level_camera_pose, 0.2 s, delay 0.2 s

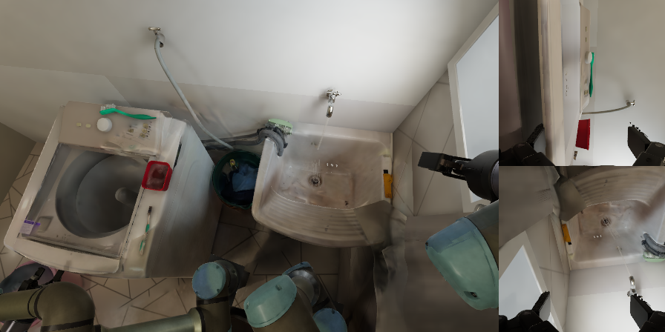R 338 488 186, 13 89 44, -94 -3 33, 87. L -822 946 19, 37 1 93, 0 -100 1, 88. Camera 1525, -9 92 39, 100 10 0
R584622296513589544406497533087 L294736255537501593500400501088

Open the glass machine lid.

R584622296513589544406497533088 L295736256537501593500400501088
